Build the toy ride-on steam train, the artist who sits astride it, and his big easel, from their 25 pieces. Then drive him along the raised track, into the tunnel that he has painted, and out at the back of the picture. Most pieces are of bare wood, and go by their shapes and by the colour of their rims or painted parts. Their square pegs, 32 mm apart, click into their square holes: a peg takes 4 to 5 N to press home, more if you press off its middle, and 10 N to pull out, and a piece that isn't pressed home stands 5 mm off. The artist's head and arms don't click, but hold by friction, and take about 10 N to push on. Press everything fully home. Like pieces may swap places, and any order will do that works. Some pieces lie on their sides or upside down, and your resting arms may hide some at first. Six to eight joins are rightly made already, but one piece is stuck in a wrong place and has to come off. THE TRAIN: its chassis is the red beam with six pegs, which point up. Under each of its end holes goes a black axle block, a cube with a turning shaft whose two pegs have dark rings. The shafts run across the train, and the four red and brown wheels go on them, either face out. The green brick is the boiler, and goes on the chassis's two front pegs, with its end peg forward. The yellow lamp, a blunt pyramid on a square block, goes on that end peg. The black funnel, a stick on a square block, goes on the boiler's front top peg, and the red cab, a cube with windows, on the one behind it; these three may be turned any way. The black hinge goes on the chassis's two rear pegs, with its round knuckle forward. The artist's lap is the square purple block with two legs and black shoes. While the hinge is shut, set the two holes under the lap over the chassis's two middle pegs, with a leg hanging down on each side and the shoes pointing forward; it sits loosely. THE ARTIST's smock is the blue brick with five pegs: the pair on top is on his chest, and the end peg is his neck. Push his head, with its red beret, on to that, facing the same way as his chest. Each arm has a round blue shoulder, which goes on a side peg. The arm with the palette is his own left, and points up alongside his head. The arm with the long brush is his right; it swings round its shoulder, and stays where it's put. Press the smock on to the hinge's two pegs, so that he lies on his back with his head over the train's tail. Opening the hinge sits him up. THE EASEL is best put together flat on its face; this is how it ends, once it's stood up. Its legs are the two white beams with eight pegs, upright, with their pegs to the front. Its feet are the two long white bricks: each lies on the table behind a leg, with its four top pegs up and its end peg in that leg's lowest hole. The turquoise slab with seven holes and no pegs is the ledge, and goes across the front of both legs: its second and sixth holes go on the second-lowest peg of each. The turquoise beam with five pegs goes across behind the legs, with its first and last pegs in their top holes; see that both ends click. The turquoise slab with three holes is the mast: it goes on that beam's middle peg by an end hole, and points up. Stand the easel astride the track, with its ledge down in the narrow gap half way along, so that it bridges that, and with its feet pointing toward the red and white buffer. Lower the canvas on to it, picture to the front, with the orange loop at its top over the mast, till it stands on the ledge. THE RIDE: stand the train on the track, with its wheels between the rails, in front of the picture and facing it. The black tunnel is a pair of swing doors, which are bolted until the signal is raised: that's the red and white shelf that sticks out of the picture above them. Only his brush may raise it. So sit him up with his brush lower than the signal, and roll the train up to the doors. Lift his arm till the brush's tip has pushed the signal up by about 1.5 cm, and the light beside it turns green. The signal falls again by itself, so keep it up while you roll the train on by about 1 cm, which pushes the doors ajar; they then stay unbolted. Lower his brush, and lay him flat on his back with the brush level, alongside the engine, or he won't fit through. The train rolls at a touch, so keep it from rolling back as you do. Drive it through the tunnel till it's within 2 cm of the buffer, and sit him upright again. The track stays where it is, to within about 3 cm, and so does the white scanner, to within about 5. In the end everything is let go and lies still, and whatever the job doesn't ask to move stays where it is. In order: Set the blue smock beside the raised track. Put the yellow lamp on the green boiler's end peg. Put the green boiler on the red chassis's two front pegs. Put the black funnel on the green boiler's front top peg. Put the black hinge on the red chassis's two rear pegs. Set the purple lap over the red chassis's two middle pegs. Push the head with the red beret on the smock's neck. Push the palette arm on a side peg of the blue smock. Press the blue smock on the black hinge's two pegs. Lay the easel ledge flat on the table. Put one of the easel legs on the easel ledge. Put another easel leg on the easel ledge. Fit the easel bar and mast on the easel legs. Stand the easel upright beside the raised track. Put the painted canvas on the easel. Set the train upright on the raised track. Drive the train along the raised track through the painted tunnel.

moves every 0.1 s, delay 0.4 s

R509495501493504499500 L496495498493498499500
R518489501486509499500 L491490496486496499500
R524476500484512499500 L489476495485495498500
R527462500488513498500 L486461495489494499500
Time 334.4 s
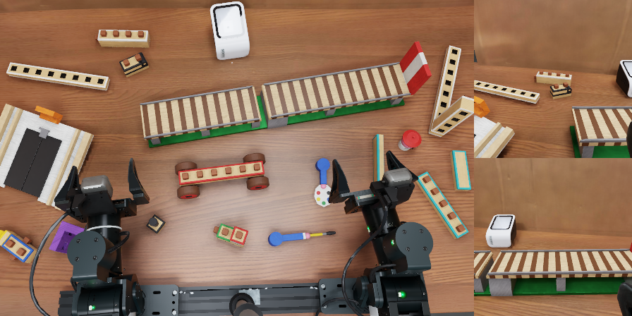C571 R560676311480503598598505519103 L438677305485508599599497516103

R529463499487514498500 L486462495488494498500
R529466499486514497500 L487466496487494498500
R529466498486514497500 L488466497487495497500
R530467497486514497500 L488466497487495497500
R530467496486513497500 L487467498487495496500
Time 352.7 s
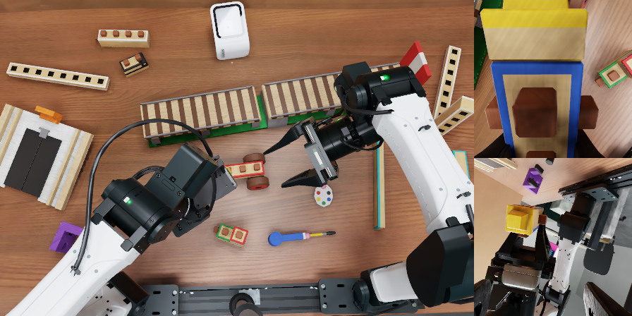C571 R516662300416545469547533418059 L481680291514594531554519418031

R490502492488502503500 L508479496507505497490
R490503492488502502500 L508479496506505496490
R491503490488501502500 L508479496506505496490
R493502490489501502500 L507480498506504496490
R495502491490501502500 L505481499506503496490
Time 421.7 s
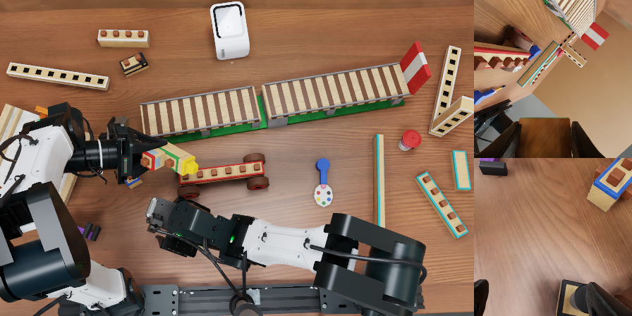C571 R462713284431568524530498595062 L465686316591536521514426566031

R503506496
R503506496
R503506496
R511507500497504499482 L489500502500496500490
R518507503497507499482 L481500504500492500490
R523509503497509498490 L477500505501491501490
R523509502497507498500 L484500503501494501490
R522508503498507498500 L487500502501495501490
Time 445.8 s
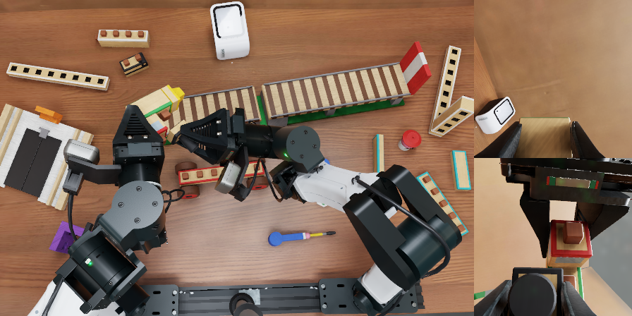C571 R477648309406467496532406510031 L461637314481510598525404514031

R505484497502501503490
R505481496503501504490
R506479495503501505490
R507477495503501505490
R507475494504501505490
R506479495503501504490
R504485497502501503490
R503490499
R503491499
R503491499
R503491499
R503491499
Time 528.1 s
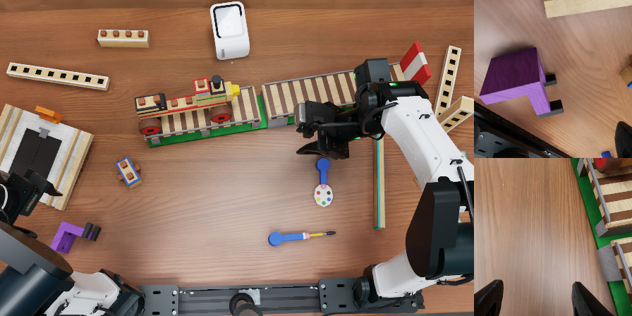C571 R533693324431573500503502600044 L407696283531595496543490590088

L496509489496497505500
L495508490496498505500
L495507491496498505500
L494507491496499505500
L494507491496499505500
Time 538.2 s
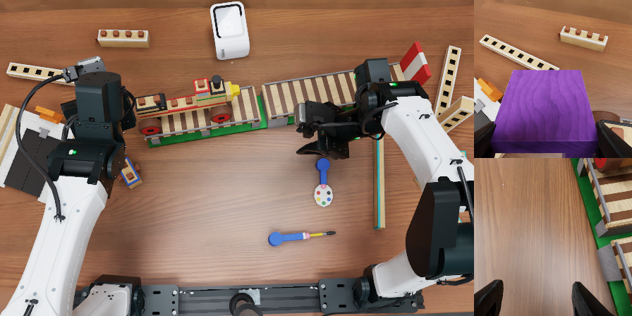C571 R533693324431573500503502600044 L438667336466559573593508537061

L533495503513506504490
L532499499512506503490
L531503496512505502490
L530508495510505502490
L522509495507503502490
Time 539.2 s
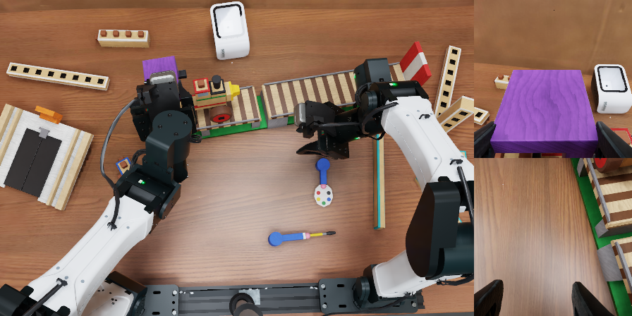C571 R533693324431573500503502600044 L466668341483528595598498518061

L500507499
L501506499
L500507499
L501506499501501502490
L500504499
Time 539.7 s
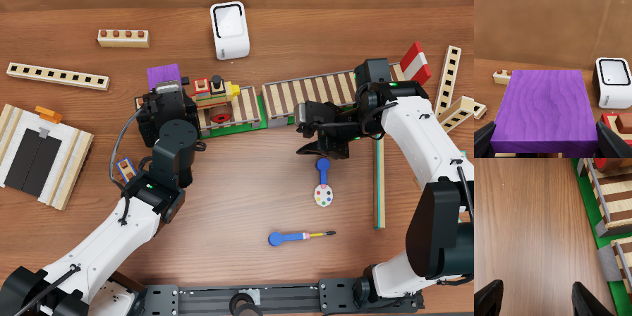C571 R533693324431573500503502600044 L466674340482527594598499519061

hold
hold
L501497500
L501498500
L501498500
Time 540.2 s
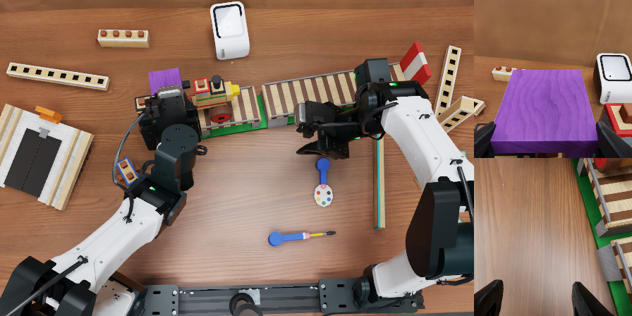C571 R533693324431573500503502600044 L466677340482527594598499519061

L501498500
hold
hold
hold
hold
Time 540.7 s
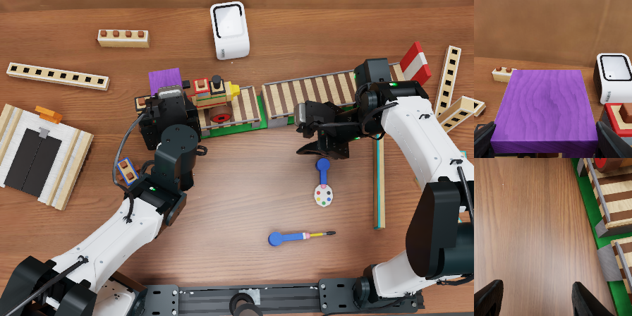C571 R533693324431573500503502600044 L466676340482527595598500519061

hold
hold
hold
L502505500
L504510500501499499490
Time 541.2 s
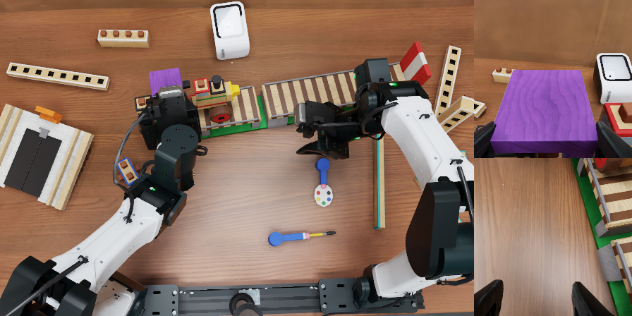C571 R533693324431573500503502600044 L467676340482527595598501519061

L503511500
L502513499498498500490
L501509500499497499490
L502509500500497499490
L502509500
L503509500
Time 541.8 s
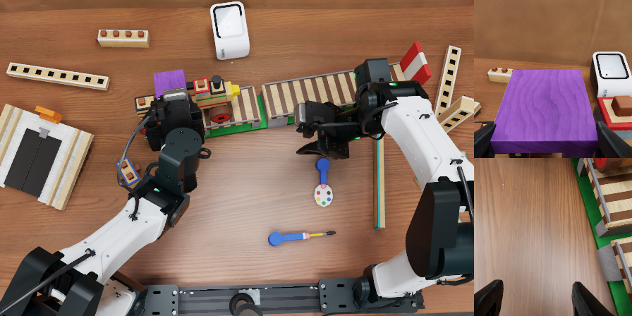C571 R533693324431573500503502600044 L468679340483526595598501518061

L504508501
L504507501
L502505501
L501502501
hold
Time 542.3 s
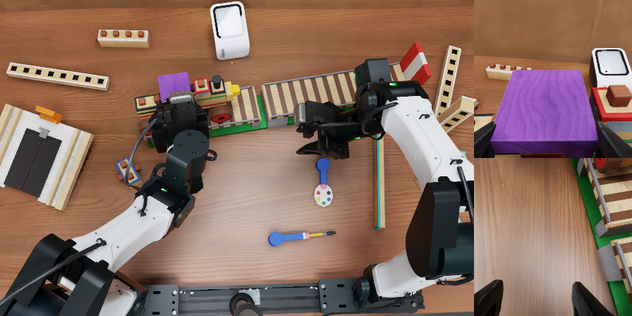C571 R533693324431573500503502600044 L471682341482526595598501519061

hold
hold
L503503501
L506505502
L505508502
L504509502
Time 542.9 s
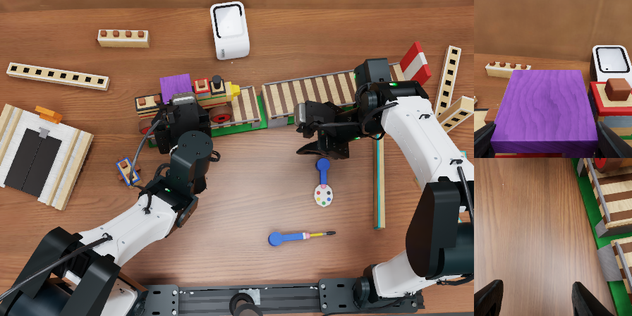C571 R533693324431573500503502600044 L471683341481526595598501520061

L502509502
L500510501
L499514499
L498516498
L498517498
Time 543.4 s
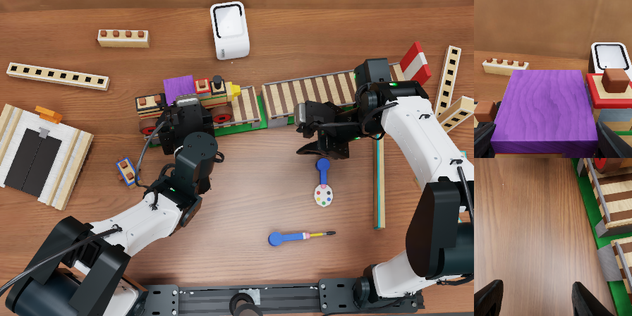C571 R533693324431573500503502600044 L473685341481525595598500520061

L498515499
L498513499
L498511499
L498511499
L499512499
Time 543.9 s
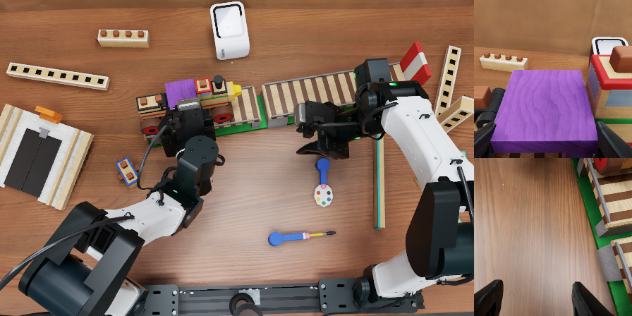C571 R533693324431573500503502600044 L473690341480525595598500520061

L499510499
L498508499
L497507499
L497507498
L497507498
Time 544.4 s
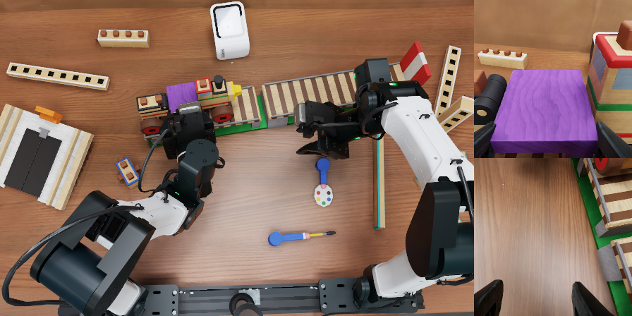C571 R533693324431573500503502600044 L473693342481524595598499520061

L497507498
L497506499
L497505499
L498504499
L498504499
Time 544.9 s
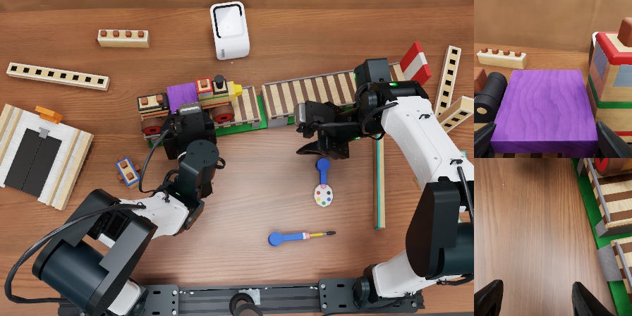C571 R533693324431573500503502600044 L473694341481525595598499520061

L498504499
L498504499
L498504499
L498504499
L498504499
L498503500
L498503500
L499502499
L500502499
L500502499
L499502499
L499502499
L499502499
L499502499
L499502499
L499502499
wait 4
L501500500500501500528
L500500500500501500528
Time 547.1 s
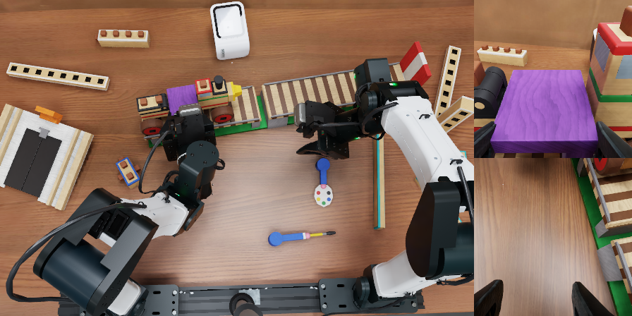C571 R533693324431573500503502600044 L473695341481526595598500520061

L500500501500500500523
L501497502
L501497503
L501497503
L501497503
L501497503
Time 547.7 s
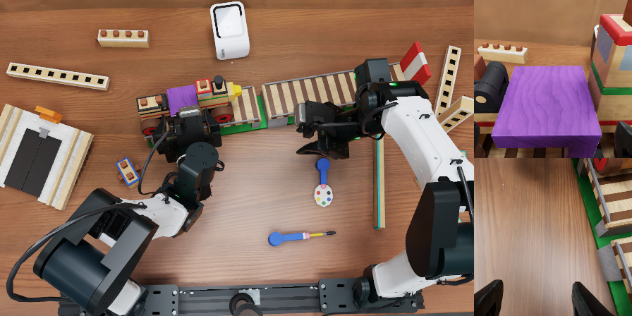C571 R533693324431573500503502600044 L472696340481526594598501520088

L501497503
L501497503
L501497502
L501497502
L501497503
L501497503
L501497503
L501497502
L501497502
L501497503
L501497503
L501497502
L501497502
L501497502
L501497503
L501497503
L501497502
L501497502
L501497502
L501497503
L501497502
L501497502
L501497502
L503493493
L505490484
L505485477
L504481472503498498500
L492474483498497500500
L482466495493496502500
L480453507494497500500
L479444513494497496469
L477450508489498495469
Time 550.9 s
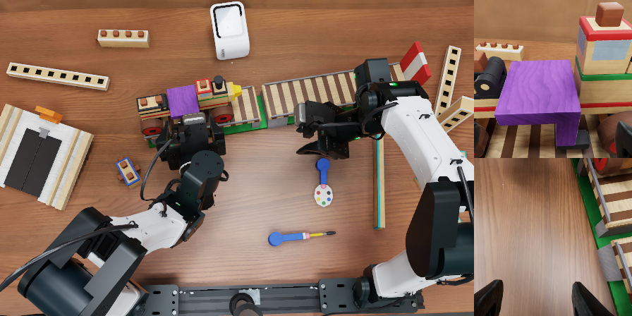C571 R533693324431573500503502600044 L474694333482532593598505517088

R513505506499502493500 L476462501487498493485
R526511513499505487500 L480469499487498490500
R525511514499505487500 L489477500493499491500
R531512516499506484526 L492484499493499490500
R536512517498506481526 L489489494490497490500
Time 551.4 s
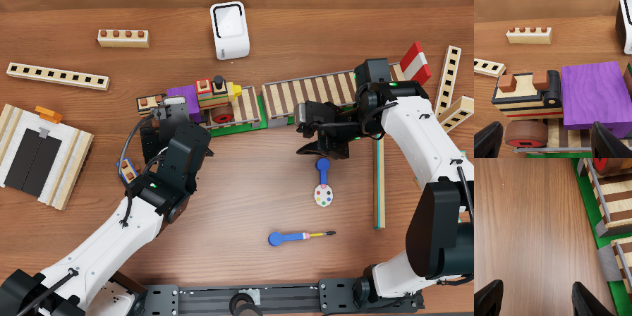C571 R533693323432573500503503600044 L461683332473553580596517521058

R532509516499506484513 L490489496493497492500
R535510515498506482500 L492490497493496491500
R539510513497507481500 L490498494489495491500
R535508513498506483500 L492498496491495492500
R539508512498507482500 L493501497491495491500
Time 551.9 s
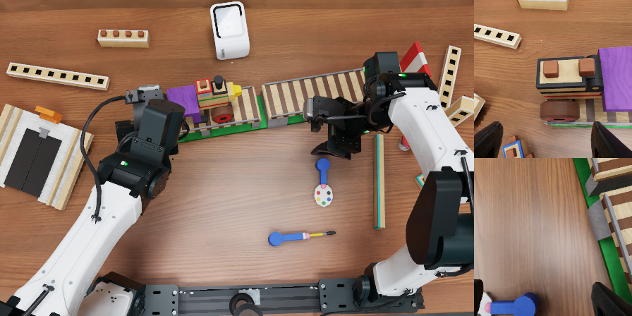C571 R544698329447585503510503599069 L454681329474570566596514523058

R543507511497507480500 L492504494489494490500
R537506510498506483500 L493503496491495491500
R541506509497506482500 L495505496491494491500
R544504508497506481500 L495508494490493490500
R540503508497506483500 L496507496492493492500
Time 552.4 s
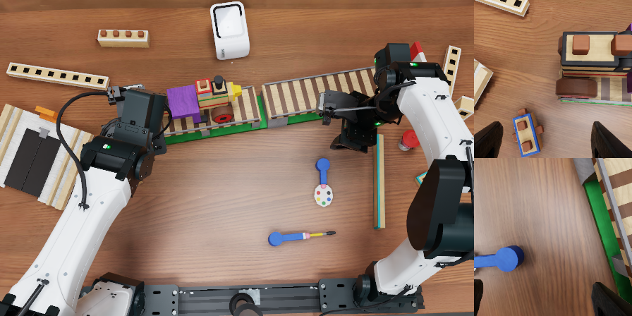C571 R557701333465594503518504598069 L448684324476584549595511528058

R542502507497506481500 L496509495491493491500
R545501506496506480500 L496511493490492490500
R541501506497506482500 L496509495492492491500
R544499504496506481500 L497512494492492491500
R547498502495506480500 L497514492491491490500
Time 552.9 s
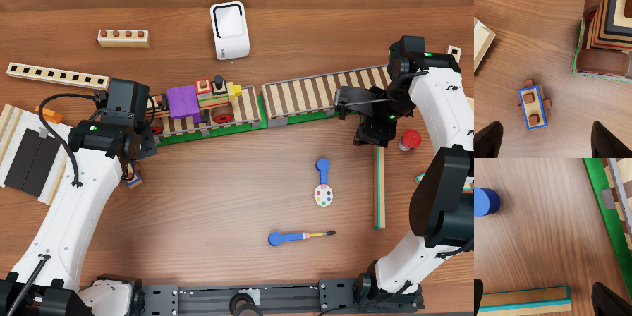C571 R570703335484599501526503597069 L445690320481593531593508535058

R542497503496505482500 L497512493492492491500
R544496502496505481500 L498516492491492491500
R543495500496505481500 L499517490491492491500
R542494500496505482500 L499519488490492491500
R531495500497504486500 L500513491494494493500
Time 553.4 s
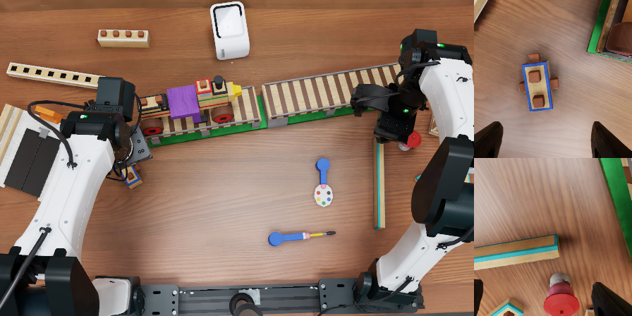C571 R585703336505600496533502594069 L442697315488598514589504545058

R522502501498502490500 L502515493496496495500
R516507500499501493500 L502517493497498497500
R515511500499501495500 L501520492496498498500
R513513497498501496500 L500518494497498498500
R510515494497501496500 L500515495498498499500
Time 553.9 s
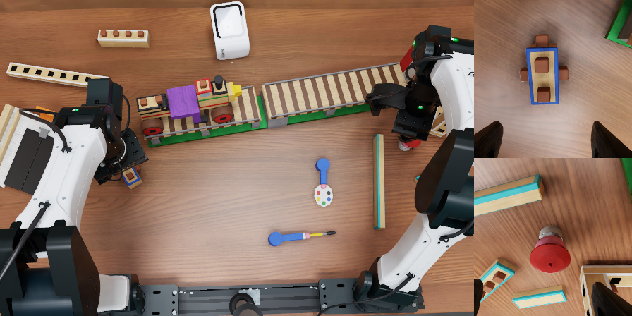C571 R596702336520598492537500593069 L441703312496600504586501552058

R508515493496500497500 L500514495
R508513494496500497500 L500514495
R509513494497500497500 L500514495498499499500
R509513495497500497500 L500513495498499499500
R507511494497500497500 L500510495
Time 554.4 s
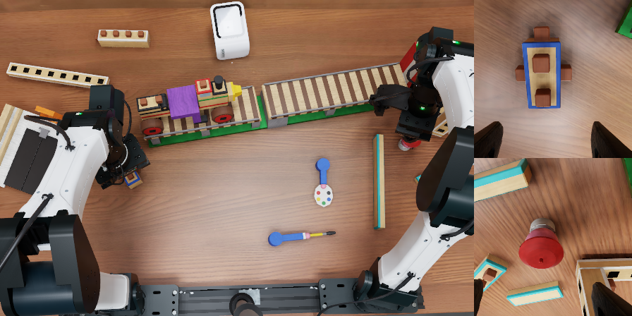C571 R599704337522597493539498592069 L441708311498600502585501553058

R506508495497499497500 L500507495
R505507495497499497500 L499505496
R505507495497499498500 L499505497
R505506495497499498500 L500505497
R504507495497499498500 L500505497
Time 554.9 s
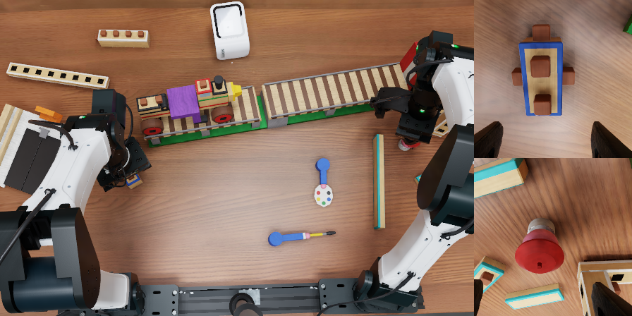C571 R600707337523597492540498592069 L441711311498600501585501553058

R504507495497499498500 L500505496
R504506495497499498500 L500505497
R504506496497499498500 L500505496
R504506496497499498500 L500504496
R504506496497499498500 L500504497
R504506496497499498500 L500504497
R504506496497499498500 L500504497
R504505496498499498500 L500504496
R503504497 L500504497
R502501499 L500504497
L500503498
L500503498
L500503497
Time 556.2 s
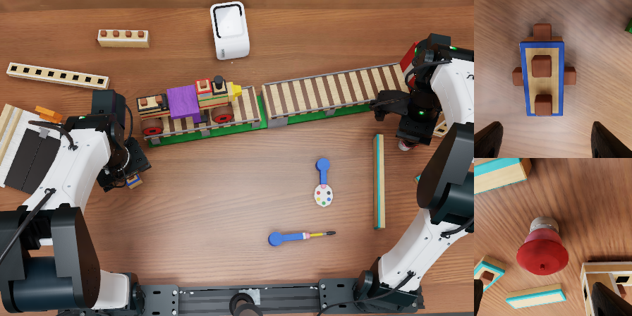C571 R601708336525596490539499592069 L441711311499600501585501553058

L500503497
L500503497
L500503497
L500503497
L500502499
hold
R499500500
R497501502501500502500
R496501502
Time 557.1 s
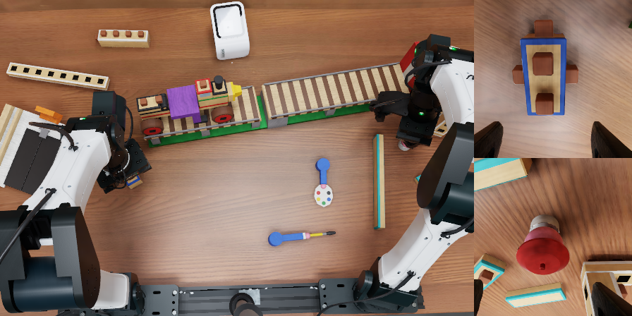C571 R602708336525596490539499592069 L441712310499600500585501553058

R496501502
R497501501
R497501501
R497500501
R497500501
R497501501
R497500501
R497500501
R497500501
R497500501
R497500501
R497500501
R498500501
R498500501
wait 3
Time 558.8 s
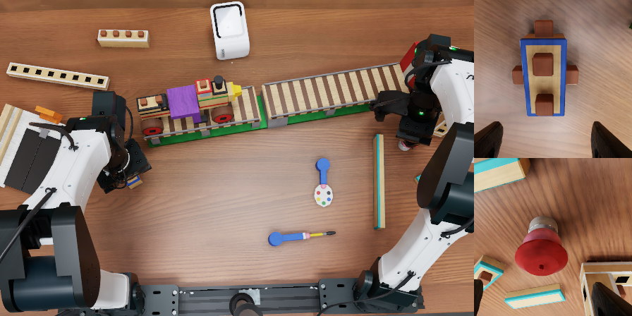C571 R601708336525596491539499592069 L441712310499600500584501554058

R501508500 L499508500
R503514499 L500514500
R503518496 L500517498
R503514494 L500511497
R503511495 L500509498
R503510497 L500508499
R503511496 L500509499
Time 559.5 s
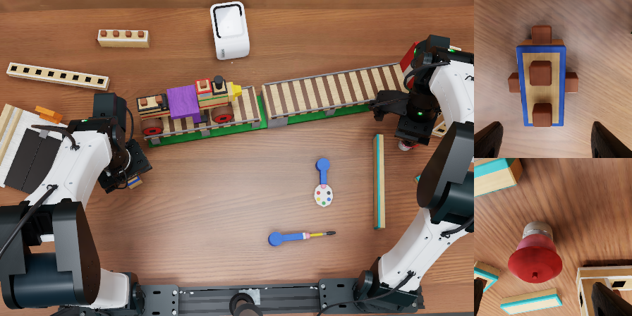C571 R602711337524597492539498592069 L441716311499600501584501554058

R503511495 L500509498
R503511495 L500509499
R503510496 L500509498
R502508496 L500506498
R502506496 L500503498
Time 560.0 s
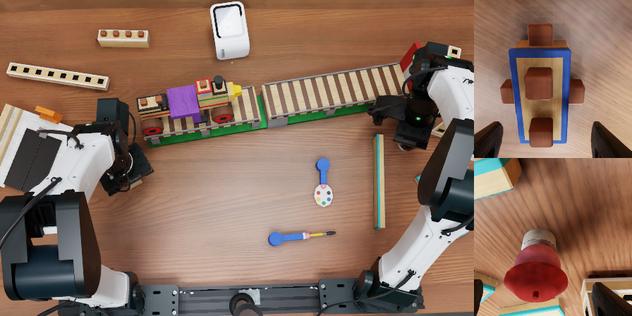C571 R602715336524597492539498592069 L441719310499600501584501554058

R501504497
R501503498
R501503497
R501503497
R501502498
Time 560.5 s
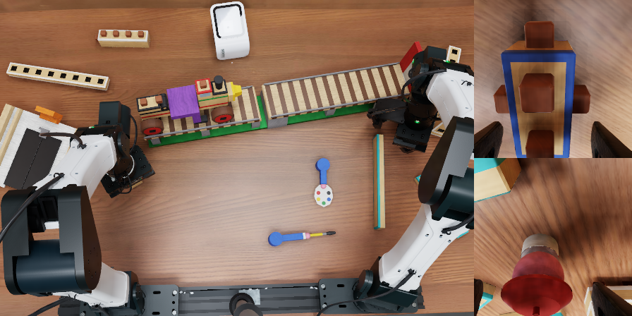C571 R603717336524597492539498592069 L441722310499600500584501554058

R501502498
R501502498
R501502498
R501502498
R501502498
R501502498
R501502498
R501502498
R501502498
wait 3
R500500500500500501460 L500500500500499500460
R500500500500500501460 L500500500500499500460
R500500500500500501460 L500500500500499500463
R500499500500500500460 L500500501500499500470
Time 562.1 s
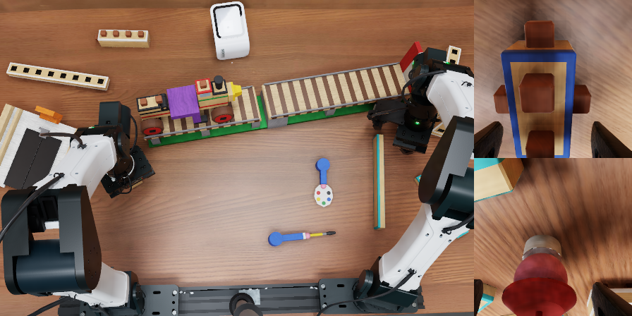C571 R603718335524597491539499592069 L441722310499600500584501554058

R500499501500500500460 L500500500500499500470
R500499500500500500460 L500500500500499500470
R500499500
R500499501
hold
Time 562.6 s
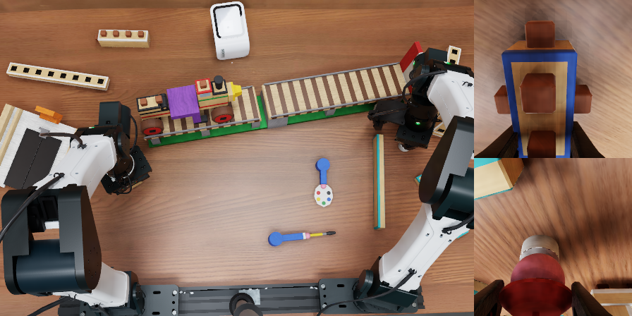C571 R603718335524597491539499592043 L441722310499600500584501554031

hold
R500484500
R500469500
R488461507506506503490
R479457519515512505490
R480463518515512504490
R473463519517515506490
R466464518518518508490
R459463517518521510490
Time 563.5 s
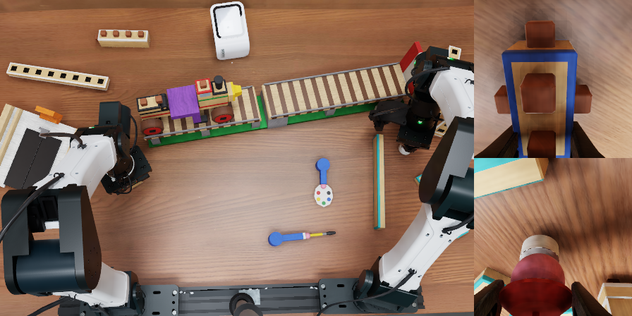C571 R601714333520597487542504591043 L441722310499600500584501554031

R455463514518523512490
R453466510515524515490
R452469506513524517490
R451470504511524518490 L500485500
R450470501510524519490 L500470500
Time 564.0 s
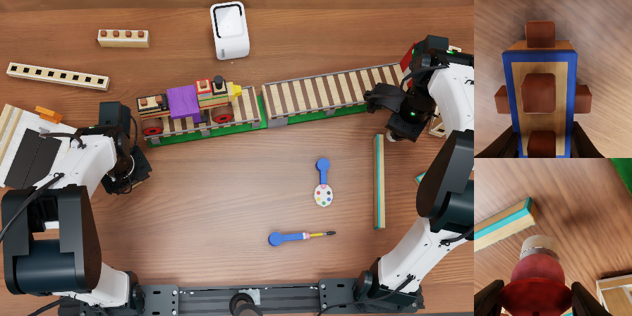C571 R590706338509600500559494580043 L441722310499600500584501555031

R463475502508518514490 L500471503
R463474501507518515490 L505461515510508502490
R460473500506519517490 L510454517513515504490
R454469497506520520490 L514449514515521505490
R451466497505521522490 L517449514516525507490
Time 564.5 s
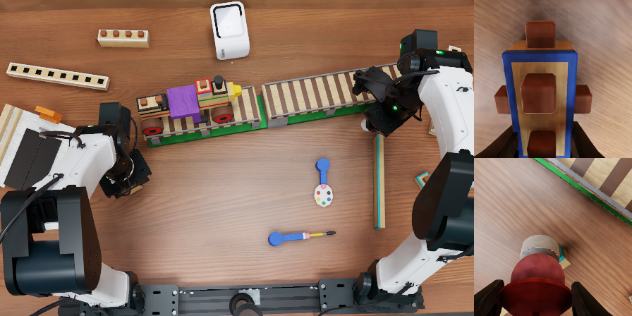C571 R575699338492599510579500562043 L442719306499600494584504554031

R450465494503521523490 L516452510515526508490
R450466492501521524490 L515454508515526509490
R450465489499520524490 L514456506515526509490
R451465487497519525490 L514458505516526510490
R452464485495518525490 L513460504516526510490
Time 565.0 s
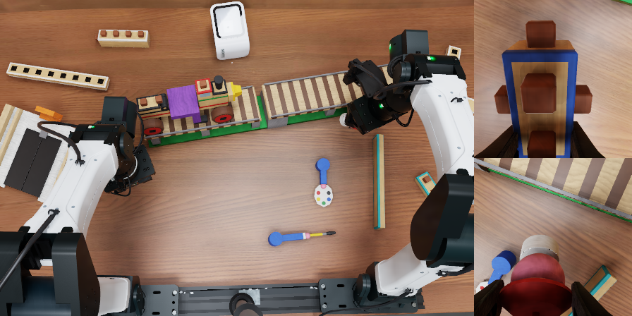C571 R561692338475595516589516543043 L447706307496600506593501536031

R453464483494518525490 L513462502515526510490
R454464481492517525490 L512465499514526510490
R455463478490515526490 L513468498514525510490
R457463476488514526490 L512470496514525510490
R458464474487513525490 L512473494513525511490
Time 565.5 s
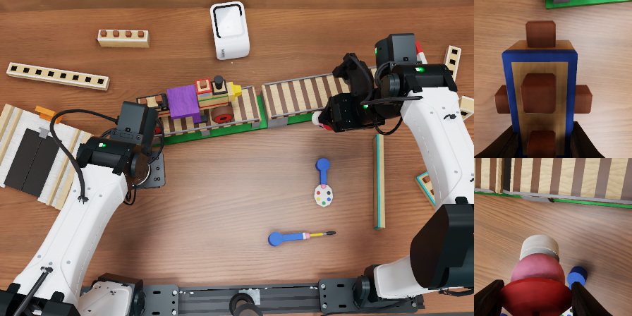C571 R545684333455587519589542521043 L454695306493597523600506506031

R459463472486511525490 L511477493513525512490
R461463469484510524490 L510480492513524512490
R463463468482508524490 L510481492513524511490
R465464466481507523490 L510480493514523511490
R468465465480506522490 L511480493515523511490
